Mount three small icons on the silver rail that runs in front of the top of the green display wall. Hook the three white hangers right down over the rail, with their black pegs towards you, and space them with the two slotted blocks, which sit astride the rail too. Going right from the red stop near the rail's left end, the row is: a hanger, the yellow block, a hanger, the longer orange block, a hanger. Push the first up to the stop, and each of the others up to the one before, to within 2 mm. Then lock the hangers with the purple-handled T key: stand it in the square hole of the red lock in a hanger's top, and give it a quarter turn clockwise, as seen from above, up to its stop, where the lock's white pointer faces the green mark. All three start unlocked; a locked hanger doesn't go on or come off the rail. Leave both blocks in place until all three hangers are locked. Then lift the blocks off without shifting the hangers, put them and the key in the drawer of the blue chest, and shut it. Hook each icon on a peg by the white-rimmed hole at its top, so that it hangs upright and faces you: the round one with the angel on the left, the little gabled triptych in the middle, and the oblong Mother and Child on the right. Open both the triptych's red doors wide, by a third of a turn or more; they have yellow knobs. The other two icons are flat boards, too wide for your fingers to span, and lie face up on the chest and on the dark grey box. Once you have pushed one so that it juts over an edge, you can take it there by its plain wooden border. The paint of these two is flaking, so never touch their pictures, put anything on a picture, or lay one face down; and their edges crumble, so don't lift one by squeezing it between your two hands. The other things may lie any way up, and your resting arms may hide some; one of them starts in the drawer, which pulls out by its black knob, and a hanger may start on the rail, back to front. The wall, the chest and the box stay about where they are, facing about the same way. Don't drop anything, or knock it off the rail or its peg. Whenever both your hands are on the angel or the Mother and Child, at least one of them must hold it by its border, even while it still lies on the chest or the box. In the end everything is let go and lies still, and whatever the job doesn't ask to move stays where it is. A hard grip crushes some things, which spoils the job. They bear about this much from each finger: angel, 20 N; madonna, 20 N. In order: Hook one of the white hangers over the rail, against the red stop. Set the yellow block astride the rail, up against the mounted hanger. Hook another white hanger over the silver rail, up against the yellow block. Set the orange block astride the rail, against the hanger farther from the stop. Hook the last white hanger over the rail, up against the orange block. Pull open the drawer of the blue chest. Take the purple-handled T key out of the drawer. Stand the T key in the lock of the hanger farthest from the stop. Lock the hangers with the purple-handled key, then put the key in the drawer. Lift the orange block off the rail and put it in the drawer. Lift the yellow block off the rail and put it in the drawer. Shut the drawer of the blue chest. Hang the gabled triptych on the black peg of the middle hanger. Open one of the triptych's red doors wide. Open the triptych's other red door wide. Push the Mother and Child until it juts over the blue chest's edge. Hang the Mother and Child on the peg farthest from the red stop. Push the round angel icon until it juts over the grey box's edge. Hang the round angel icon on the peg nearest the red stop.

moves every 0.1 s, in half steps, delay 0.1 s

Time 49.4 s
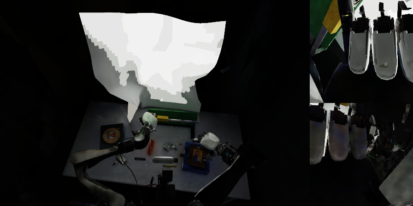C556 R562775353431569479552528419096 L478764382519598505534489594046

L449534449508508523500
L449538449508508523500
L449540449506508524500
L448542448506508524500
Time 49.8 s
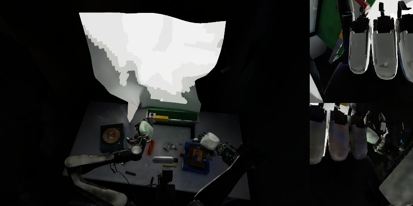C556 R562775353431569479552528419096 L469770374504599511541488591046

L446544449508510526500
L447546451506510527500
L447548451506508527500
L450550451508508526500
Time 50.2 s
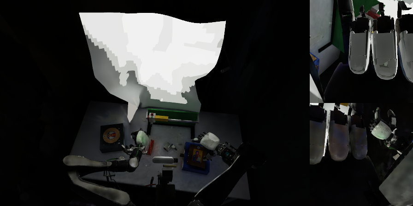C556 R562775353431569479552528419096 L461778365490598518548488587046

L454552452506508527500
L456556454506510527500
L460562452506510524500
L463558455505508523500
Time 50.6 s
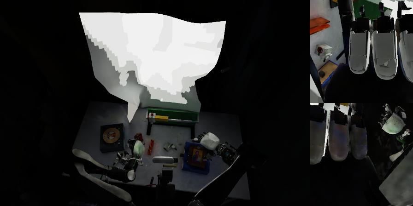C556 R562775353431569479552528419096 L452786358476593527555490583046

L467560460505508523500
L473558465505510523500
L477554467504508518500
L484542474502504514500
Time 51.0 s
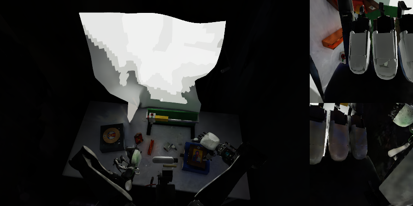C556 R562775353431569479552528419096 L446795351464587534560495579046

L488534481503504511500
L492530486503504509500
L490526487503504509500
L495522489503502506500
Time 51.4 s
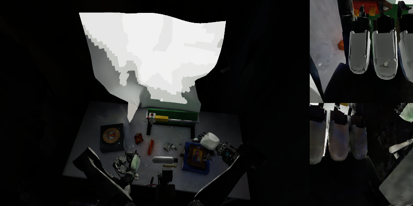C556 R562775353431569479552528419096 L443801348458583537563497578046

L495518491503502506500
L495518491503502506500
L495518491501502507500
L495518491500502506500
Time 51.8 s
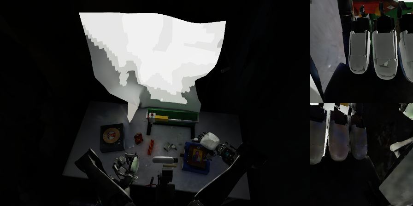C556 R562775353431569479552528419096 L442803347455580539564498577046

L497512494
L499506496
hold
hold
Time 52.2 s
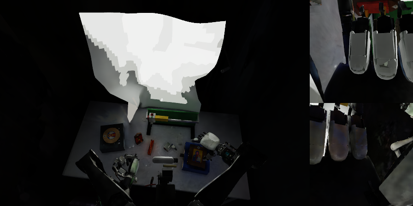C556 R562775353431569479552528419096 L441805346454579540565500576046

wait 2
L500514500
L500526500
L501522499
L501522499
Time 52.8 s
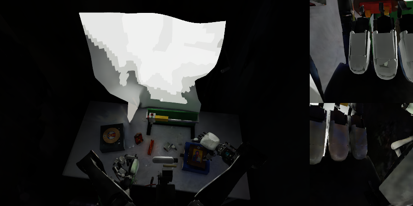C556 R562775353431569479552528419096 L441807346453579540565500576046

L501524499
L501524499
L501516499
L501514499
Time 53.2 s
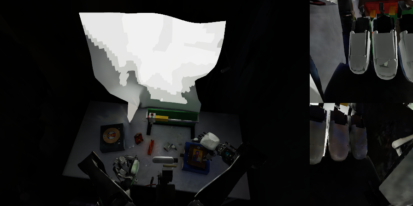C556 R562775353431569479552528419096 L441811346453579540565500576046

L501514499
L501518499
L501518499
L501514499
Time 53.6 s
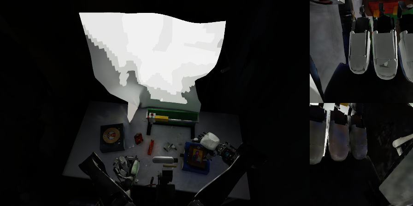C556 R562775353431569479552528419096 L441814346453579540565500576046

L501510499500502500460
L501506499500502500460
L500502500500500500466
L500502500500500500467
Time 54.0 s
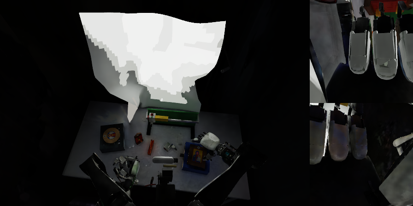C556 R562775353431569479552528419096 L441815346454579541565499576036

L501502499500500500467
L500502500500500500467
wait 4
L500478500
L501454499497498497490
L510438504492494483490
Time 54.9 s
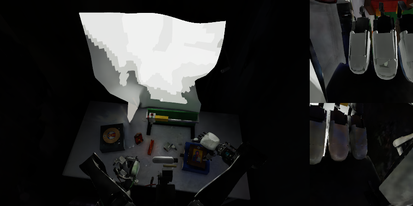C556 R562775353431569479552528419096 L442814345454579539565500576036

L517428515491490470490
L529418528491488467490
L537414533491488467490
L551408539492488466490
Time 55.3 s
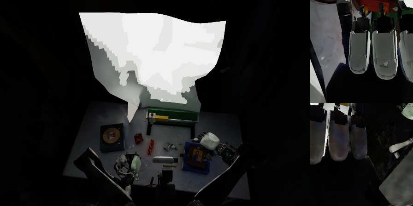C556 R562775353431569479552528419096 L446805347469591527559496581036

L558406544492488466490
L571404551494488464490
L576404554494488464490
L583406559492488463490
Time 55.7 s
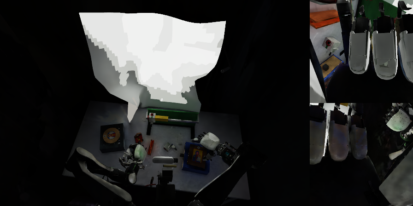C556 R562775353431569479552528419096 L458791353488598516550492586036

L586408559492488463490
L590412563494490462490
L595418565494488462490
L585432557495490466490
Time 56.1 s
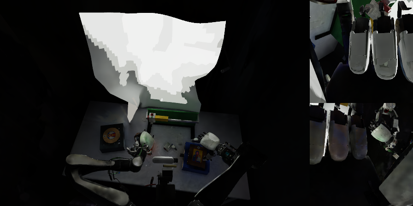C556 R562775353431569479552528419096 L473776363510599506541490591036

L575444550496494473490
L563452545496494479490
L540468531498494486490
L539468532498494486490
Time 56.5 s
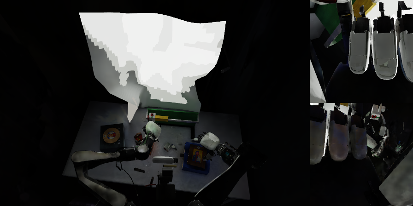C556 R562775353431569479552528419096 L486768371526597502534489593036

L546470536495494483490
L557462545495492480490
L540472531498496486490
L542474532498496486490
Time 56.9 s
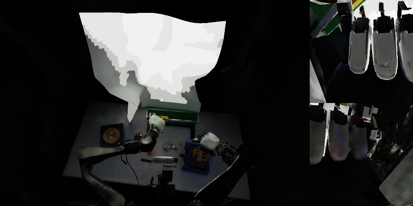C556 R562775353431569479552528419096 L495763378538593500529489595036

L549476539493494481490
L555472549493492479490
L537478533498494486490
L537484533495494486490
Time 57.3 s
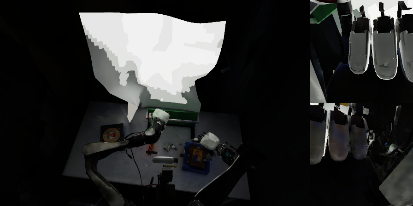C556 R562775353431569479552528419096 L504759385549587497523490597036

L546486542492492480490
L550484549493492479490
L547488549492492477490
L541496546492492477490
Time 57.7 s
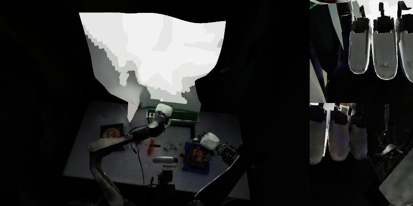C556 R562775353431569479552528419096 L512757392561579495517493598036

L533500543493494481490
L520502530496496490490
L515506524496496490490
L514510520496496490490
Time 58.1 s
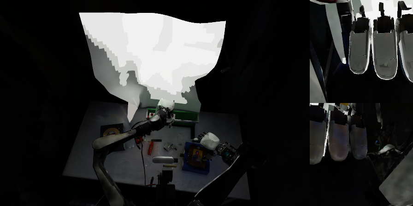C556 R562775353431569479552528419096 L519756399571570494512495599036

L508510520496496493490
L505508517497496494490
L505506514497498494490
L507506513499498496490
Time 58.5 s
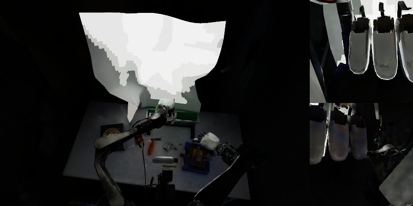C556 R562775353431569479552528419096 L521758402576565494510498599036

L507506513497498494490
L505506511497498494490
L503504509
L498504504
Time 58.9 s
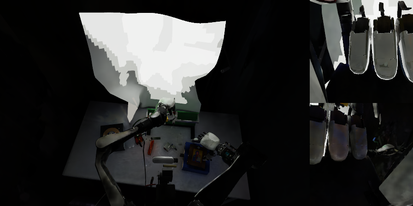C556 R562775353431569479552528419096 L523759405579561494509499600036

hold
hold
hold
hold
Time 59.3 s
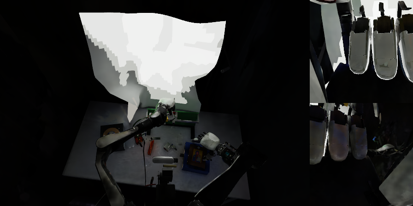C556 R562775353431569479552528419096 L523760405579561493509500600036

L496500501
L493500501
L489500503500502500490
L489502503
L489512503
L490524504
L491532503
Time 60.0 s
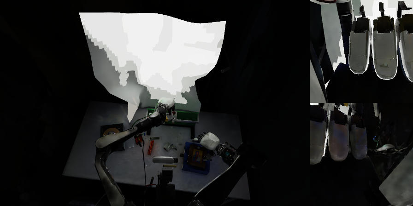C556 R562775353431569479552528419096 L522760405579561493510499600036

L494536500
L493532501
L493528501
L493522501
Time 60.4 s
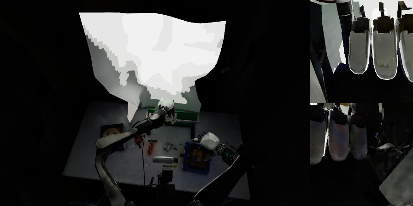C556 R562775353431569479552528419096 L522766405579561493510499599036

L494514500
L496512501
L496516501
L494520500
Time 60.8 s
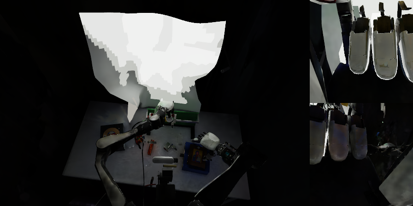C556 R562775353431569479552528419096 L521769405579561493510499599036

L494518500
L496510501
L496506501
hold
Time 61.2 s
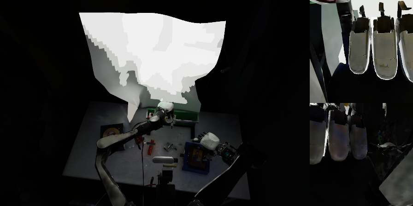C556 R562775353431569479552528419096 L521771405579561493510499599036

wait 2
L496500501
L492498500
L490498501
L487498501
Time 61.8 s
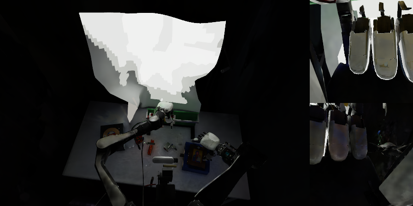C556 R562775353431569479552528419096 L520771405579561492510499599036

L487498501
L487498501
L493498501
L493498501
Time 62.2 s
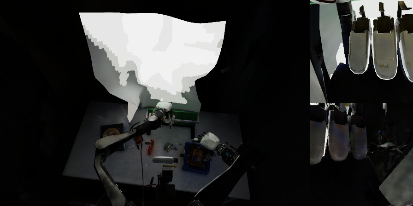C556 R562775353431569479552528419096 L519771406579561492510500599036

L493498501
L493498501
L494498503
L493498501
L493500501
L494500503
L494500503
L494500503
L494500503501500501517
L496500501501500501517
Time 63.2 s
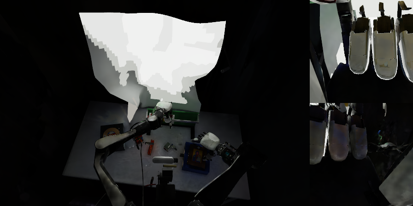C556 R562775353431569479552528419096 L519771406579561492511499599036

L496502501500498500515
L500500500500498500509
L507500499500502500506
L509500497500502500505
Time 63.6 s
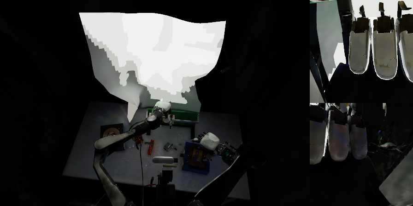C556 R562775353431569479552528419096 L517771406578562493509499600043

L507500499
L504500499
L504500499
hold
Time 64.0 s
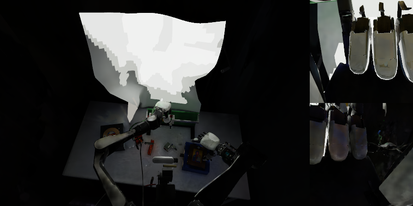C556 R562775353431569479552528419096 L517771406578562493510499600044

hold
hold
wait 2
R469504502502494496460 L500480500
R440508504503486492460 L500460500
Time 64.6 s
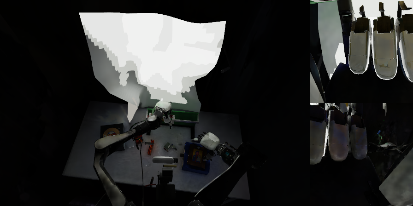C556 R562775353431569479552528419096 L517771406578562493510499600044

R448504506503490494460 L500462500
R447504511503490494466 L489462494
R436512511502486490479 L479460484
R432508515504486493490 L474460484
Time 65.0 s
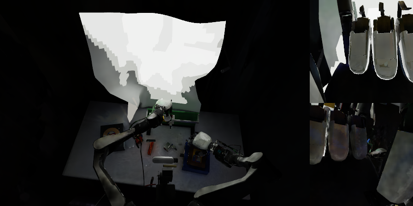C556 R552777355439575474562525425042 L517764405578562492511499599044

R428512511502486493500 L457464475
R426516512500486492500 L444474462
R425516514502486493500 L436480459
R423518512503484492500 L430482459
